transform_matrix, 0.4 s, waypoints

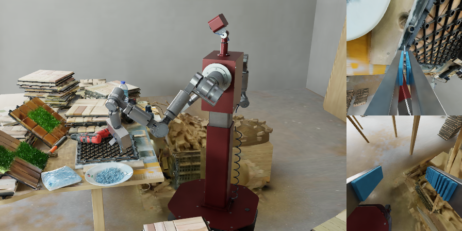R 392 -378 -54, 72 -1 -70, -2 -100 -2, 74. L 341 545 88, 7 -43 -90, 79 -53 31, 4. Base. Camera -430 2032 868, 31 -89 -34, -94 -33 0
right matrix: 0.696 -0.025 0.717 0.392 -0.028 -1.000 -0.007 -0.378 0.717 -0.015 -0.697 -0.054; gripper: 0.074
left matrix: 0.610 0.789 0.070 0.341 0.732 -0.528 -0.431 0.545 -0.303 0.314 -0.900 0.088; gripper: 0.004
base: 0.000 0.000 0.000

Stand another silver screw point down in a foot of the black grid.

right matrix: 0.696 -0.025 0.718 0.392 -0.028 -1.000 -0.008 -0.378 0.718 -0.015 -0.696 -0.054
left matrix: 0.222 0.964 0.147 0.365 0.760 -0.077 -0.646 0.453 -0.611 0.255 -0.749 0.099; gripper: 0.000
